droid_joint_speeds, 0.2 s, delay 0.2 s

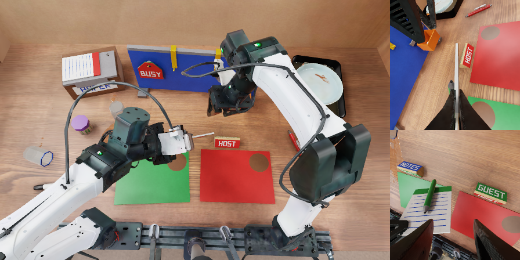R joints 24 104 99 -79 -17 10, 312 -65 199, -2 32 -95, 23 -92 -31, 48. L joints -31 59 35 -14 21 45, 237 34 176, 44 -70 -57, -88 -23 -40, 5. Camera -47 1 799, 45 0 -89, 1 -100 1

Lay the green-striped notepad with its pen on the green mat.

[0.00, 0.00, 0.00, 0.00, 0.00, 0.00, 0.49, -0.24, 0.14, -0.42, 0.92, -0.17, 1.11, 1.00]
